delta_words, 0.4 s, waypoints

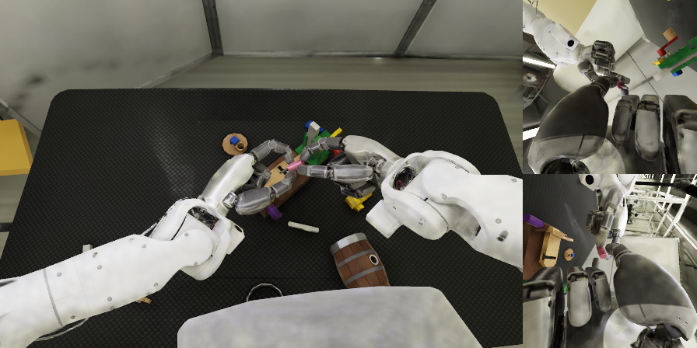R 73 560 280, -93 36 -2, -21 -60 -77, 28, tips -41 -79 199, -37 -111 198, -18 -77 99, 1 -78 93, 19 -85 82. L 55 567 279, 96 21 19, -20 3 98, 12, tips -42 88 192, -42 107 193, -21 74 101, -1 77 95, 18 83 84. Camera 786, 0 91 42, 100 0 0

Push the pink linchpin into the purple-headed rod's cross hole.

R left 3 away 1 tipaway 0 close 11t502496498i501503499 L right 0 tipaway 0 close 12t500500500i500501500l500500500
